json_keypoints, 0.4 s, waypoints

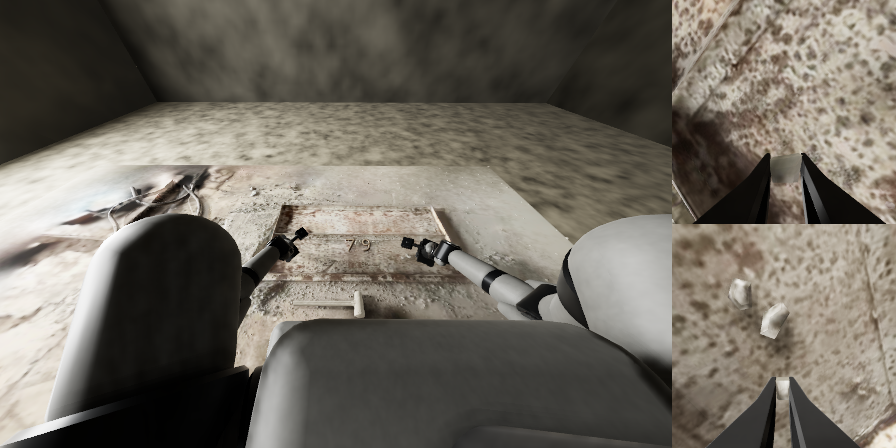R 546 -309 40, 39 -1 -92, 84 -42 36, 9. L 569 269 44, 49 0 -87, -63 -70 -35, 20. Base. Camera 65 59 743, 69 1 -72, 1 -100 0
{"right": {"points": [498.5, -307.7, 150.7, 533.5, -302.6, 35.2, 557.5, -314.5, 45.4]}, "left": {"points": [509.8, 268.7, 148.6, 556.0, 255.1, 36.9, 581.2, 283.2, 51.2]}, "base": [0.0, 0.0, 0.000]}

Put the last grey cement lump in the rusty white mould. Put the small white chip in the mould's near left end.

{"right": {"points": [500.2, -306.7, 134.6, 539.0, -302.5, 20.7, 555.7, -311.0, 27.8]}, "left": {"points": [518.6, 264.8, 134.5, 572.2, 258.5, 26.9, 584.6, 272.5, 34.1]}}
